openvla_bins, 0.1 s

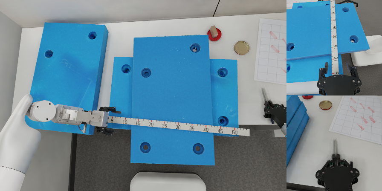R 520 36 837, -4 -57 82, 98 -18 -8, 8. L -102 95 739, 75 19 64, -10 98 -18, 61. Camera 894, -11 -19 -98

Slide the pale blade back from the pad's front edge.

128 129 129 128 128 128 0 128 129 127 128 128 128 224
